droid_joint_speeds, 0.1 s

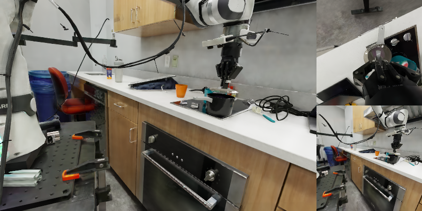R joints -3 35 6 -84 -4 118 10, 704 21 127, -2 1 -100, 10 100 1, 12. Camera 209 -476 201, 37 89 -26, 93 -36 6

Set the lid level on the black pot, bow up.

[0.03, -0.01, 0.00, 0.00, 0.00, 0.00, 0.03, 1.00]
